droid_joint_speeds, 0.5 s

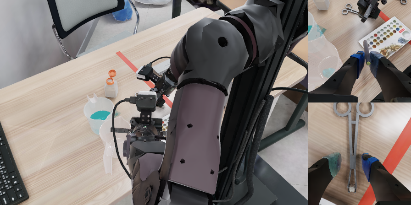R joints 27 -3 -57 56 29 -19 -35, 308 41 15, 39 22 -90, 46 -89 -1, 26. L joints 55 -48 -8 115 -21 -18 -3, 158 157 142, 62 -52 -59, -64 -77 0, 6. Camera -241 428 748, 55 -39 -74, -58 -81 0

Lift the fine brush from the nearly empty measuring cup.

[0.00, 0.05, -0.01, 0.14, 0.00, -0.04, -0.10, 0.72, 0.01, 0.01, 0.00, 0.01, 0.01, 0.02, 0.01, 1.00]
